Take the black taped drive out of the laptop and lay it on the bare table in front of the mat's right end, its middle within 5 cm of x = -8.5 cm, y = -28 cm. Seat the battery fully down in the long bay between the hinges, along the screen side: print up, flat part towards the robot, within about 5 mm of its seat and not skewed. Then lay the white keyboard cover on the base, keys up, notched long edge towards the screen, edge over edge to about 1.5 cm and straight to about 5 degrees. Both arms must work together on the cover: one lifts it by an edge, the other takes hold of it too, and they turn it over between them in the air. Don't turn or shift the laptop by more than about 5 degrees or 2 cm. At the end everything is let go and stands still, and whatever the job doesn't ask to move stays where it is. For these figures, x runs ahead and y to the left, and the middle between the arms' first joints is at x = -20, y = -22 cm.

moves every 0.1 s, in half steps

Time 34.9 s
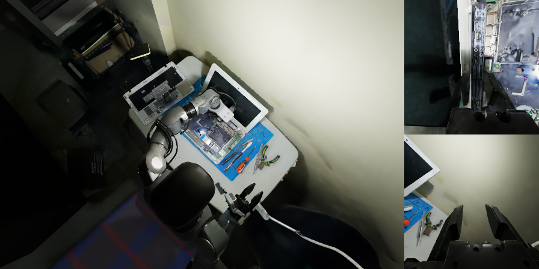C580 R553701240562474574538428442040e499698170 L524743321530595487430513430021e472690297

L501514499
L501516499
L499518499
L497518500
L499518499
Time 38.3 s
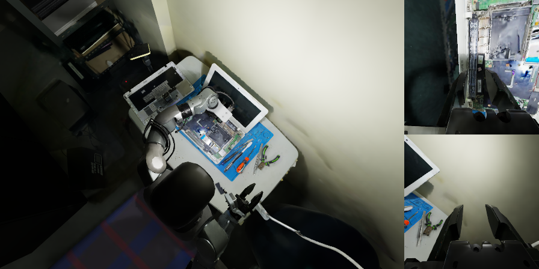C580 R553701240562474574538428442040e499698170 L521737319530595487430512430030e467689298

hold
hold
hold
L494504500490486493540
L489506500479472484540
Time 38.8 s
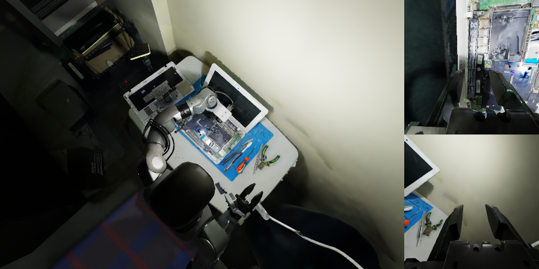C580 R553701240562474574538428442040e499698170 L520738319532593485433511426054e465690298

L480506505468454475537
L477502508462446472518
L473496515461440471507
L470492521464438471500
L465488525465438472500
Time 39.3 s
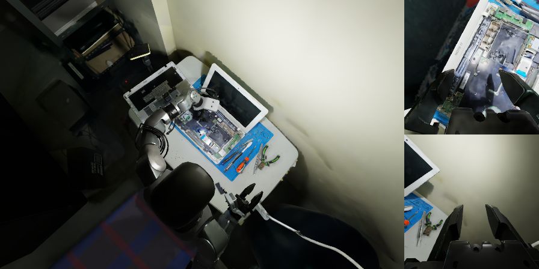C580 R553701240562474574538428442040e499698170 L512741322556580480472496404081e455695295

L463486525465440472500
L461484526467442474500
L458484526468444475500
L457482524469446477500
L454482522469446477500
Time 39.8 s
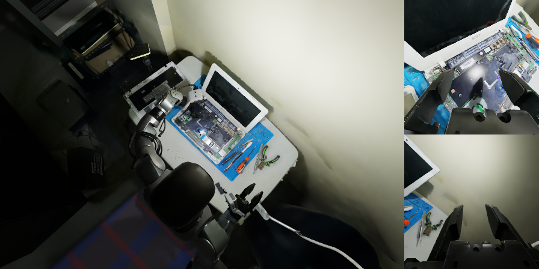C580 R553701240562474574538428442040e499698170 L502740326574567489509474404081e446698291

L453482520471448478500
L453484517472450477500
L452484516472452477500
L447486514472452477500
L443488513472452480500
